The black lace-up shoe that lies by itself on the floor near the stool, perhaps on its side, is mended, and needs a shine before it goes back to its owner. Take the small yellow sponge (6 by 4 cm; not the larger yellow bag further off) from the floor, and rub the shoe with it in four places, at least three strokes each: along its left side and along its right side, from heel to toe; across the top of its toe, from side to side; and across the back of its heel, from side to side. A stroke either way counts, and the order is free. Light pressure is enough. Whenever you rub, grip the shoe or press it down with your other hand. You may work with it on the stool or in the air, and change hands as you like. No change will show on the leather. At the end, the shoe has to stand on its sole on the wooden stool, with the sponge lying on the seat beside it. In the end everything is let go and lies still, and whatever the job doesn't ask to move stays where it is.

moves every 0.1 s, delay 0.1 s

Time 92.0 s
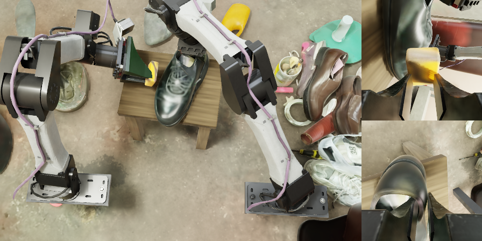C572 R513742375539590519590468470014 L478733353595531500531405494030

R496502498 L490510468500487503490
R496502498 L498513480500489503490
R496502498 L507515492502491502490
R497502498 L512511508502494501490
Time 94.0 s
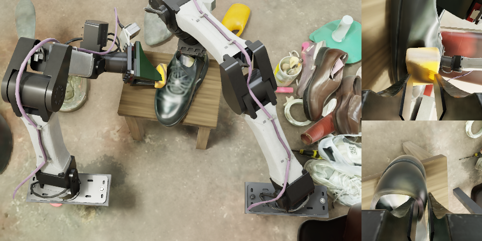C572 R513742375539590519590468470014 L485738356595532506532406493030

R496502498 L496503494495499500490
R497502498 L496503495496499500490
R496502498 L496502496496499500490
R496502498 L497502495496500500490
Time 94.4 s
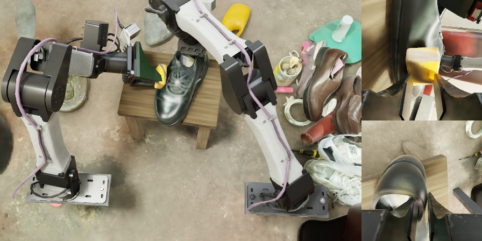C572 R513742375539590519590468470014 L484739356595532506532406493030

R496502498 L498502495497500500490
R496502498 L498502497
R497502498 L498502498
R496502498 L498502498
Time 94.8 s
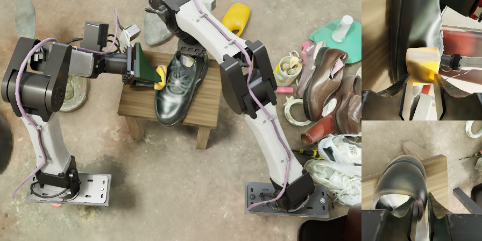C572 R513742375539590519590468470014 L484739355595532505532405495030

R496502498 L499502499
R496502498
R496502498
R496502498 L503501500
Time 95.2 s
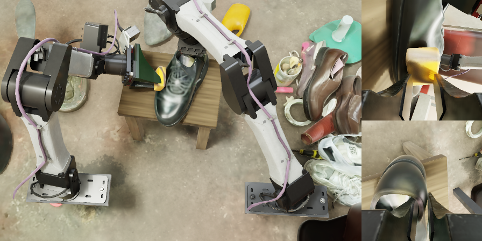C572 R513742375539590519590468470014 L484739355595532504532405496030

R496502498 L506501500
R497502498 L505501501
R497502498 L504500502
R496502498 L504500502
R497502498 L504500502
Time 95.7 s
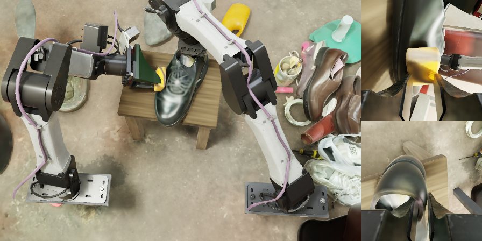C572 R513742375539590519590468470014 L484739354595532505532405497030

R496502498 L504500502
R496502498 L504500502
R497502498 L504500502
R496502498 L504500502
R496502498 L504500502
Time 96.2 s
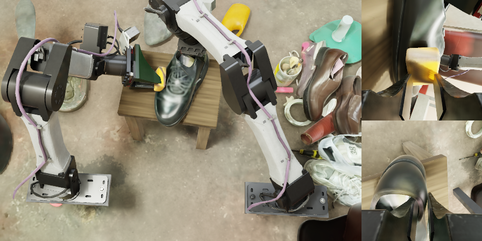C572 R513742375539590519590468470014 L484739354595532505532405498030

R496502498 L507499517502503500490
R496502498 L510498531501506499490
R496502498 L512497541502508498490
R495502498 L516495550507508498490
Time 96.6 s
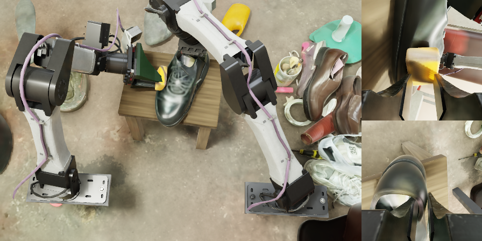C572 R514742375539590518589467470014 L486739358596527497527404506030

R494502498 L518497552510508500490
R494502498 L517500544509509500490
R496502498 L520504538506510501490
R496502498 L522505531502511500490
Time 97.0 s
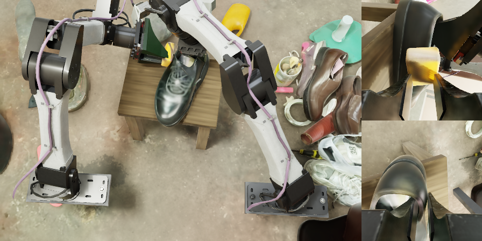C572 R513742375539590519590468469014 L490738376596526493526404495030

R496502498 L522504524499510500490
R496502498 L525502519496510499490
R496502498 L527500515494511498490
R496502498 L528497516493510498490
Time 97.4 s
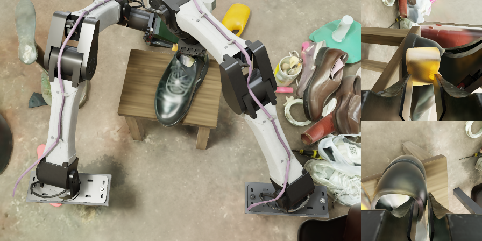C572 R513742375539590519590468469014 L499742389595527486526404488030

R496502498 L504489503493507498490
R496502498 L477481490491503499490
R496502498 L454475487491499499490
R496502498 L457476492492497498490
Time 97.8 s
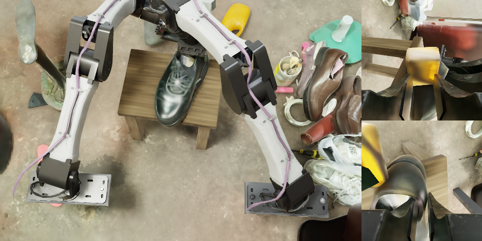C572 R513742375539590519590468469014 L501744390594528479526404486030

R496502498 L459471484493495498490
R496502498 L464466475496494498490
R496502498 L464458473500493498490
R496502498 L468452480509491497490
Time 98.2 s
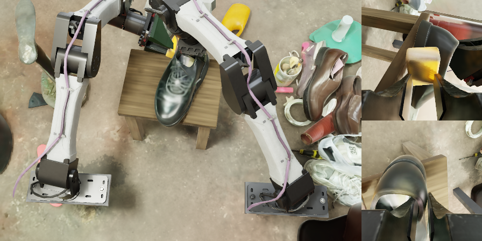C572 R513742375539590519590468469014 L490744379593529479529404501030

R496502498 L468454483511490497490
R496502498 L472462483509490498490
R496502498 L476471482508490499490
R496502498 L477478477507489500490
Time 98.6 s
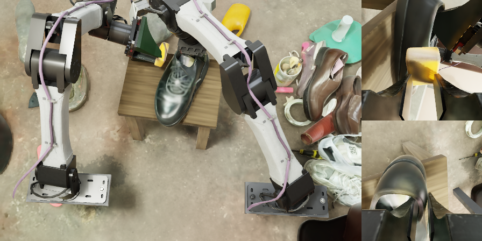C572 R513742375539590519590468469014 L483736369595529488529404498030

R496502498 L479481478506490501490
R496502498 L482482479507489501490
R496502498 L484485480509489501490
R496502498 L485487479508489501490
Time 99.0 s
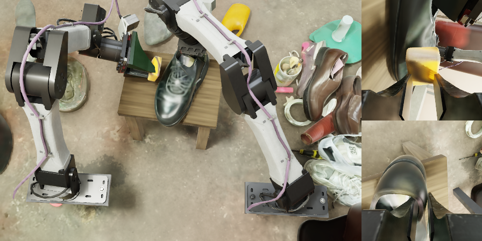C572 R513742375539590519590468469014 L480735356595532496532405500030

R496502498 L489492479507489501490
R496502498 L492497480508488501490
R496502498 L494500479507489501490
R496502498 L503503490507491501490
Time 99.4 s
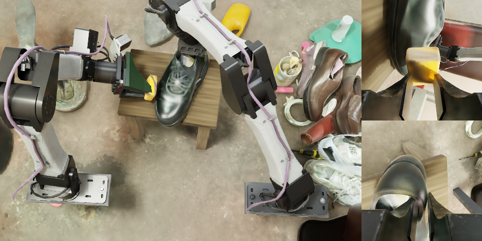C572 R513742375539590519590468469014 L478738343594534504534406503030

R496502498 L511505504509493500490
R496502498 L516502518508497499490
R496502498 L515498526506499498490
R496502498 L508497527504498498490
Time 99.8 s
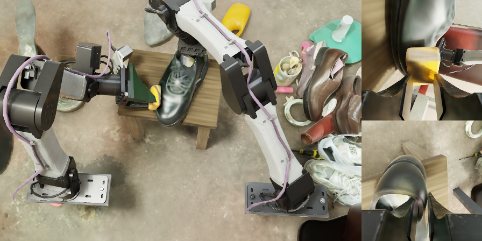C572 R513742375539590519590468469014 L482741342594535507535406502030

R496502498 L506493530506499498490
R496502498 L507492534509500499490
R496502498 L507492538511500500490
R496502498 L507492538512500500490
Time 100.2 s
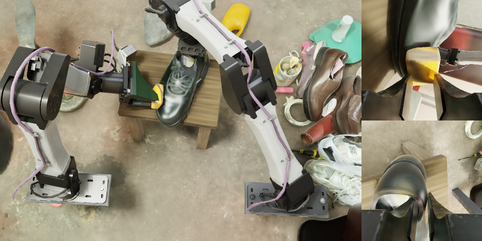C572 R513742375539590519590468470014 L483740344595531503531405506030

R497502498 L506495533511500501490
R497502498 L504499527509500502490
R497502498 L502500522507500502490
R497502498 L503500524508500502490
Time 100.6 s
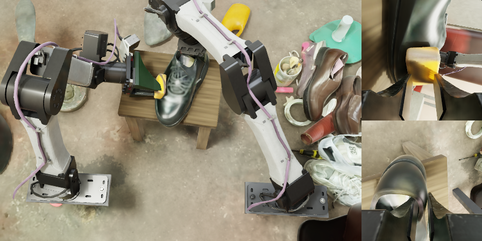C572 R513742375539590519590468470014 L484739349595530503530405504030

R497502498 L502500523509499502490
R496502498 L502500523510499503490
R496502498 L502499523511498503490
R496502498 L502499523511498503490
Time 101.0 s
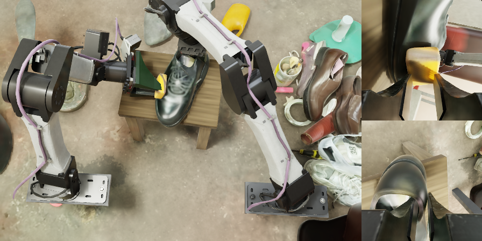C572 R513742375539590519590467471014 L485739349596529500529405506030

R496502498 L502499522512498503490
R496502498 L502499522512498503490
R496502498 L502499522512498503490
R496502498 L502499522511498503490
R496502498 L502499522511498503490
R496502498 L504498537511500501490
R496502498 L507497551511503500490
R496502498 L508497559512504500490
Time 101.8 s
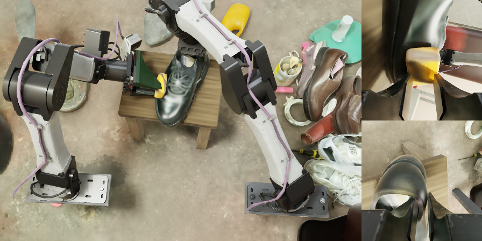C572 R513742375539590519590467470014 L485739352596527497527404508030

R495501497 L511498562513505501490
R495502497 L513501556511506501490
R496502497 L512504547507506502490
R496502497 L516507537503507502490
